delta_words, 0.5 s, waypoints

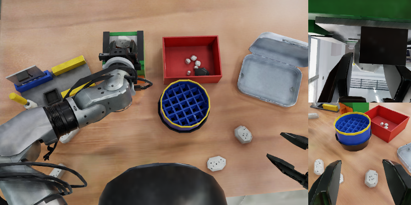R 251 532 45, -72 40 56, 64 9 76, 49. L -74 565 291, -2 50 87, -100 4 -4, 36. Camera 689, 0 97 25, 100 0 0

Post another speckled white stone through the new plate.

R right 0 open 1 L right 1 down 7 away 2 tipaway 0 close 36
